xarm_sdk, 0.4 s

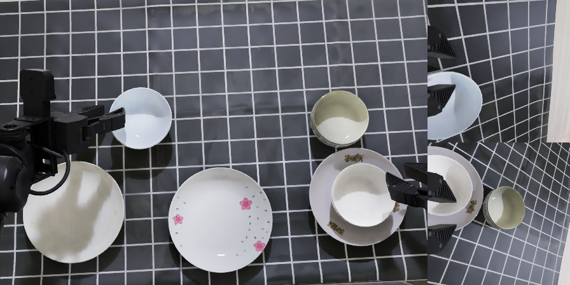R 253 -323 120, 42 29 -86, 40 -91 -11, 33. L 408 194 53, 40 -40 -82, -25 -91 32, 40. Camera 150 9 1040, 19 -1 -98, -5 -100 0
right.set_servo_cartesian([252.9, -323.3, 120.1, -172.6, -29.9, 20.1])
right.set_gripper_position(264)
left.set_servo_cartesian([408.0, 193.9, 53.5, 158.9, -28.1, -5.1])
left.set_gripper_position(313)

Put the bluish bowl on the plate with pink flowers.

right.set_servo_cartesian([253.0, -323.3, 120.2, -172.6, -29.9, 20.1])
right.set_gripper_position(270)
left.set_servo_cartesian([408.0, 190.3, 47.1, 158.8, -28.2, -5.1])
left.set_gripper_position(308)
